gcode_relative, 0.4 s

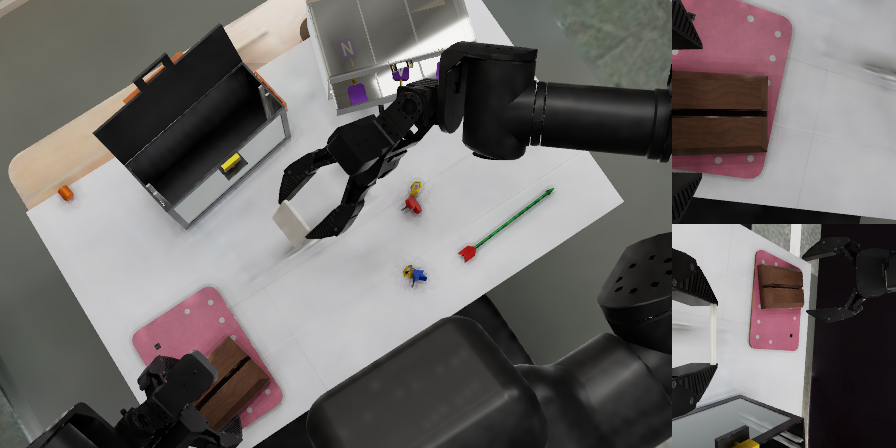R 344 -48 153, -8 75 -66, 99 10 0, 56. L 211 196 56, 8 -30 -95, -97 -23 0, 105. Camera 145 22 1338, 14 -9 -99, -54 -84 0

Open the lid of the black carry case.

T1 G91 G1 X33.9 Y-45.6 Z16.3 A-5.7 B-0.5 C0.6 S15.2
T2 G91 G1 X0.0 Y0.0 Z0.0 A0.0 B0.0 C0.0 S107.3
